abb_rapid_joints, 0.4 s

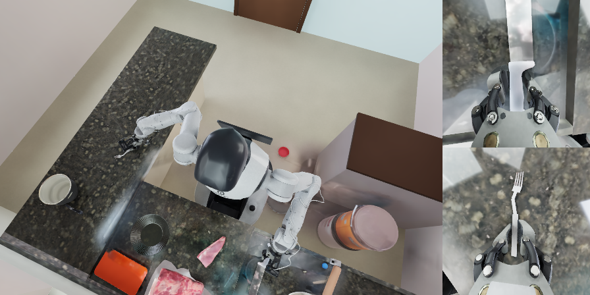R joints -151 -73 154 -94 -39 -25 24, 4 -707 16, 53 -42 -73, -50 -85 13, 11. L joints 118 -59 -101 -120 54 0 -49, 313 351 -25, 57 -10 -82, -9 -99 6, 31. Camera 346 89 1456, -37 -15 -92, -38 93 0
T_ROB_R: MoveAbsJ [-151.2,-72.9,154.1,-94.0,-39.4,-25.1,23.6], vmax, fine, tool0;
T_ROB_R: g_MoveTo 10.7;
T_ROB_L: MoveAbsJ [117.9,-59.3,-100.9,-119.5,53.6,-0.1,-49.1], vmax, fine, tool0;
T_ROB_L: g_MoveTo 30.9;

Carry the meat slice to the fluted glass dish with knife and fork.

T_ROB_R: MoveAbsJ [-155.2,-74.5,156.8,-103.2,-36.1,-23.8,29.5], vmax, fine, tool0;
T_ROB_R: g_MoveTo 0.0;
T_ROB_L: MoveAbsJ [117.5,-56.8,-103.4,-122.4,50.5,-1.6,-53.1], vmax, fine, tool0;
T_ROB_L: g_MoveTo 0.0;
